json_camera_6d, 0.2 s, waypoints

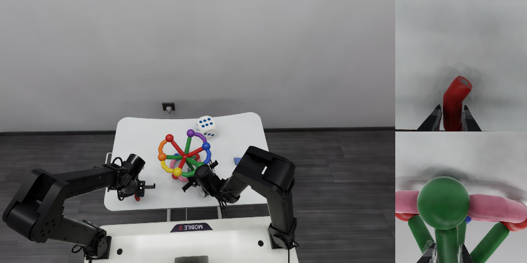R -24 150 934, -46 -24 85, -78 57 -26, 17. L -244 243 899, -1 45 89, 100 -3 2, 16. Camera 925, -1 -54 -84
{"right": {"position": [-0.024, 0.150, 0.934], "rotation": [0.424, 0.785, 0.451, -0.779, 0.570, -0.260], "gripper": 0.017}, "left": {"position": [-0.244, 0.243, 0.899], "rotation": [-0.038, -0.894, 0.447, 0.999, -0.031, 0.023], "gripper": 0.016}}

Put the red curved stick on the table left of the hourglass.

{"right": {"position": [-0.024, 0.151, 0.934], "rotation": [0.425, 0.784, 0.452, -0.779, 0.571, -0.259], "gripper": 0.000}, "left": {"position": [-0.243, 0.253, 0.916], "rotation": [-0.060, -0.897, 0.437, 0.998, -0.051, 0.032], "gripper": 0.000}}
